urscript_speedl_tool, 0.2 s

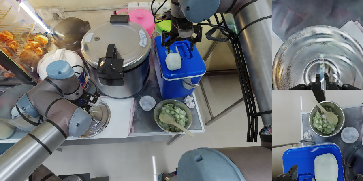R 183 450 451, 19 98 -3, -98 19 2, 87. L -254 678 255, 1 99 -13, 65 9 75, 9. Camera 874, -1 87 49, 100 1 0

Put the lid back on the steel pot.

speedl(in_tool([0.000, 0.000, 0.000, 0.00, 0.00, 0.00]), a=5) # right
rq_move(0) # right
speedl(in_tool([0.185, -0.162, -0.118, 0.00, 0.00, 0.00]), a=5) # left
rq_move(255) # left
